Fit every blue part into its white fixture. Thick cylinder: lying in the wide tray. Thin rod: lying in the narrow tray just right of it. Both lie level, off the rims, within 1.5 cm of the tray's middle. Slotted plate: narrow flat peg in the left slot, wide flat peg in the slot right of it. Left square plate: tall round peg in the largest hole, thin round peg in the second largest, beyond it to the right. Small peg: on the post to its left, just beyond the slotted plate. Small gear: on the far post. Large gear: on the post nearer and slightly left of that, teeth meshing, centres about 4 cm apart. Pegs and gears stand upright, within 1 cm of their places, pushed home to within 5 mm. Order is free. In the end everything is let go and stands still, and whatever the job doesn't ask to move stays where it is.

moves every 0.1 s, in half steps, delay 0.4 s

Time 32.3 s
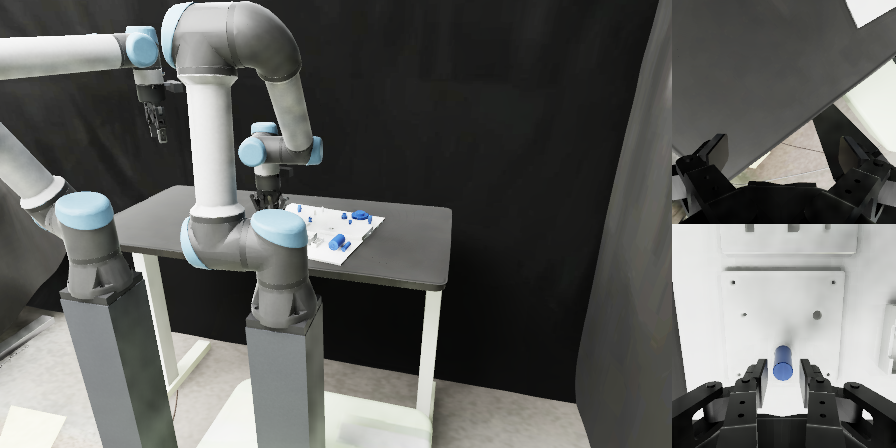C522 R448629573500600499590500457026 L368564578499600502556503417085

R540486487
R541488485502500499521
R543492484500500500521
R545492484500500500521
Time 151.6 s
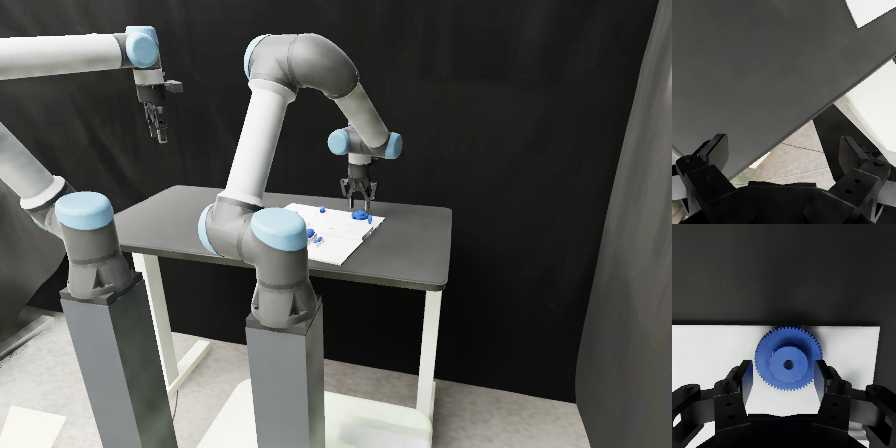C522 R521633614500600500591500458047 L368564578499600502556503417085

R506504500
R504504499
R504502499
hold
hold
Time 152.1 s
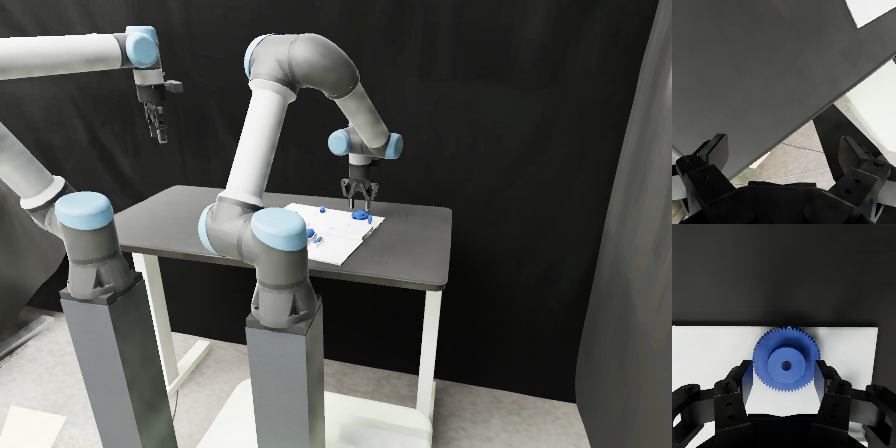C522 R521633615500600500591500458047 L368564578499600502556503417085

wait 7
R500502500
R500506500500502500500
R500508500
R500510500
R500510500
R500508500
R500506500
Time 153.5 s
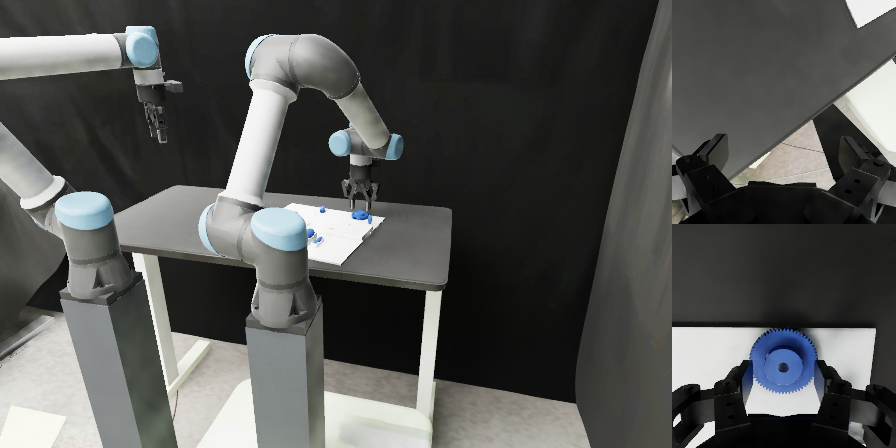C522 R522634614500600500591500458047 L368564578499600502556503417085

R500506500
R500508500
R500508500
R500508500
